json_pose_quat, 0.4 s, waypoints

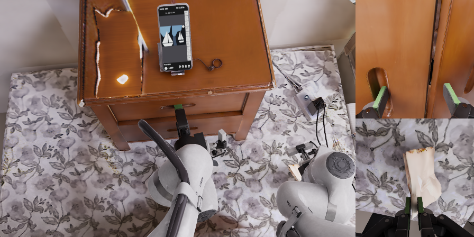R 346 -381 124, 2 -2 -100, 36 -93 2, 9. L 541 19 299, 92 18 -35, -34 -7 -94, 86. Camera 147 -17 1348, 34 4 -94, -1 -100 -4
{"right": {"position": [0.346, -0.381, 0.124], "rotation": [0.011, 0.983, 0.185, 0.006], "gripper": 0.009}, "left": {"position": [0.541, 0.019, 0.299], "rotation": [0.441, -0.636, 0.520, -0.362], "gripper": 0.086}}

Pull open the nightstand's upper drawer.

{"right": {"position": [0.338, -0.381, 0.133], "rotation": [0.002, 0.982, 0.191, 0.003], "gripper": 0.000}, "left": {"position": [0.545, 0.020, 0.301], "rotation": [0.443, -0.635, 0.520, -0.362]}}
